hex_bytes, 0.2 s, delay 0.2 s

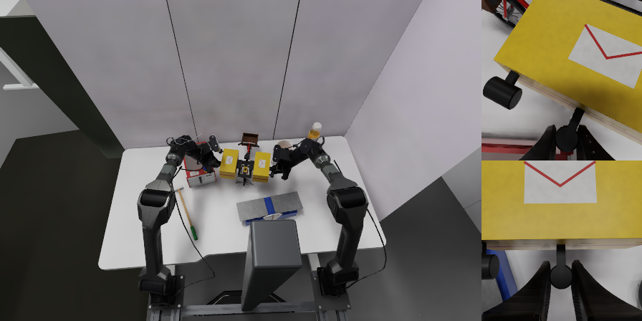R 147 925 562, -52 85 8, 14 -1 99, 16. L -109 925 594, 50 85 16, 31 0 -95, 16. Camera 1072, 0 84 55, 100 0 0

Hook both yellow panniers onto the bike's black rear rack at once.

7FC7FB81D800800800FFF80080881A800800800FFF
